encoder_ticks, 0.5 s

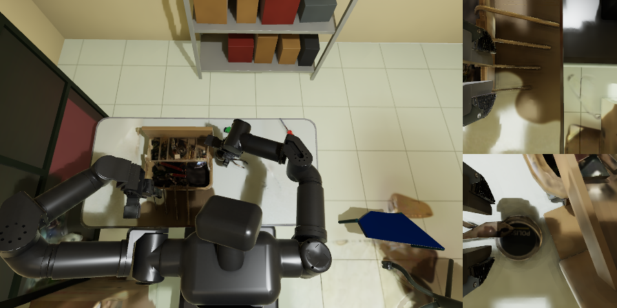R joints 100 -170 -86 -78 -79 72 -5, 443 17 38, 11 10 -99, 93 -36 6, 42. L joints -5 117 -19 -132 -20 -47 -49, 215 339 198, -9 -1 -100, -2 100 -1, 21. Camera 70 6 1223, 32 -1 -95, 1 -100 1
3182,111,1071,1166,1154,2870,1989,42,1987,3380,1834,542,1819,1512,1486,21

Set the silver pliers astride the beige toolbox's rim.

3165,106,1111,1173,1137,2837,2000,0,1987,3380,1834,542,1819,1512,1486,22
